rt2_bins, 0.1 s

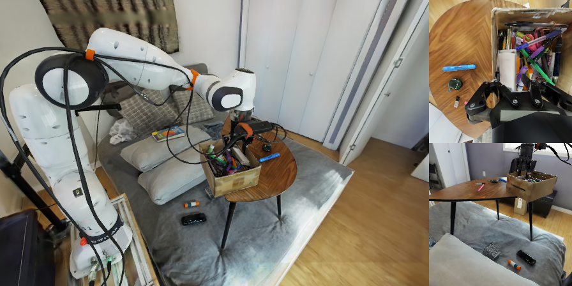R 573 -95 92, -1 0 -100, -96 28 1, 57. Camera 135 -536 575, 47 66 -58, 81 -58 0

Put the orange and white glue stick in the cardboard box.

0 128 128 128 128 128 128 80
